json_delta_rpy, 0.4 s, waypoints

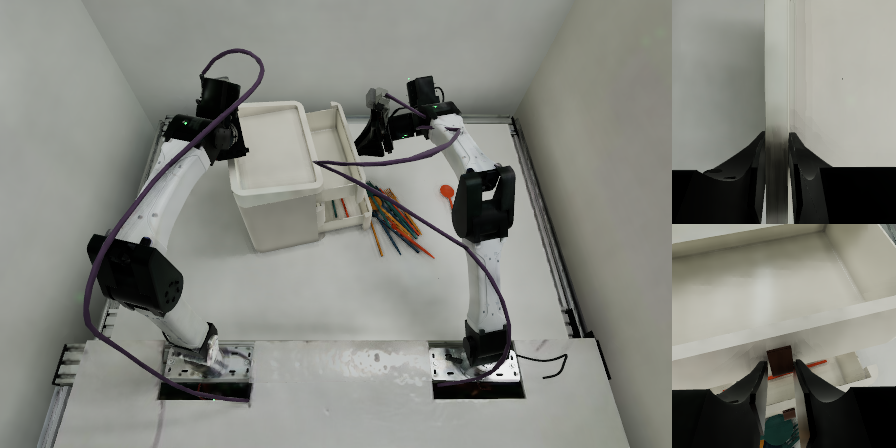R 486 -40 192, -2 96 -29, 100 1 -2, 19. L 415 254 262, 69 18 -70, 25 -97 0, 15. Camera -175 12 950, 50 0 -87, 1 -100 0

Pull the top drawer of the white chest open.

{"right": {"position": {"x": 4.7, "y": -18.5, "z": 3.3}, "rotation": {"roll": -2.8, "pitch": 0.1, "yaw": -3.7}, "grip": 0.00}, "left": {"position": {"x": 1.2, "y": 0.4, "z": -6.8}, "rotation": {"roll": -0.2, "pitch": 1.2, "yaw": 0.4}, "grip": 0.00}}
